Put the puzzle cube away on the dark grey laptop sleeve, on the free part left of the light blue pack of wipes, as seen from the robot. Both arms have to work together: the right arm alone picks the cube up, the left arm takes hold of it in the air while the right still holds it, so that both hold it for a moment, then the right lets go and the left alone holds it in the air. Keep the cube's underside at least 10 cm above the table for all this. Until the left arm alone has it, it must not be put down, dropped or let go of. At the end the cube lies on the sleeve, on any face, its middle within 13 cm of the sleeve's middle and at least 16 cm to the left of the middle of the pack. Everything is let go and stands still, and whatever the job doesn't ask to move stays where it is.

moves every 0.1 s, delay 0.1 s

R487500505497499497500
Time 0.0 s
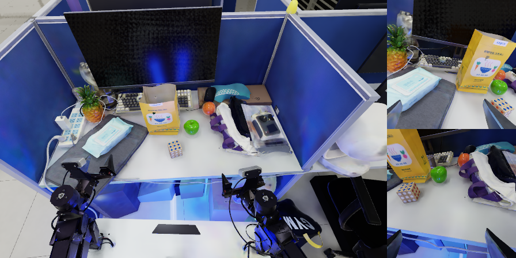C551 R539675335466524591593519530088 L413656344509500600597476491088

R473501510493499494500
R457494519492499493500
R447490526491500492500
R440493528489500491500
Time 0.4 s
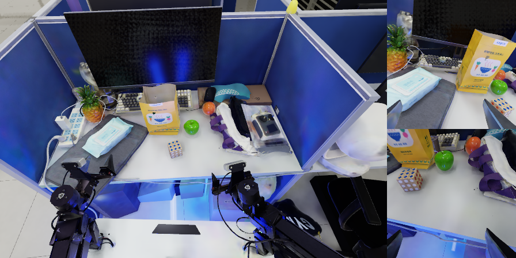C551 R521677342467545583594509533088 L413656344509500600597476491088

R440497528487500490500
R442504527485499489500
R445510525484499488500
R447515526486499489500
